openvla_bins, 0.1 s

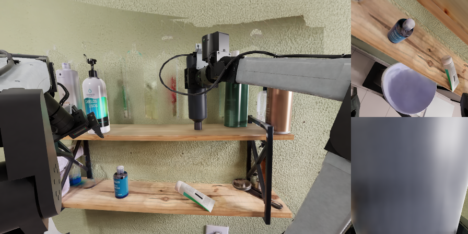R 81 -140 611, -13 -12 98, 99 -6 13, 71. L -266 78 468, 18 64 75, 81 -53 25, 94. Camera 444, -2 -99 -16

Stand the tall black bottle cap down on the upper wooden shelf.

128 130 128 129 128 128 144 128 128 128 128 128 128 244
